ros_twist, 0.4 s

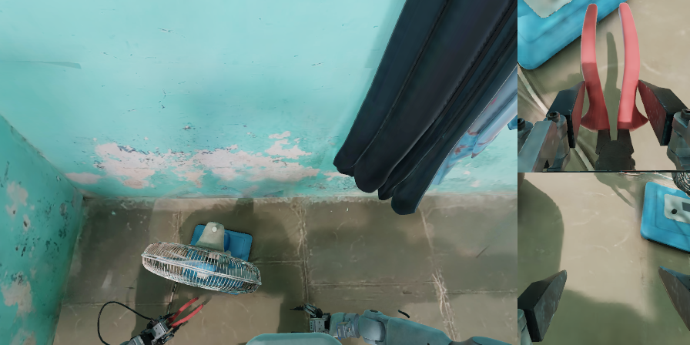R 199 -99 158, 14 81 -57, 97 1 26, 77. L 220 334 94, 51 -56 -65, -80 -59 -12, 44. Camera 76 58 1525, 48 -3 -88, -2 -100 2

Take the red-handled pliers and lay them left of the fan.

right_twist: {linear: {x: -0.002, y: 0.002, z: 0.001}, angular: {x: 0.00, y: 0.00, z: 0.00}}
right_gripper: {position: 0.078}
left_twist: {linear: {x: 0.121, y: 0.232, z: -0.055}, angular: {x: -0.16, y: 0.09, z: 0.51}}
left_gripper: {position: 0.000}
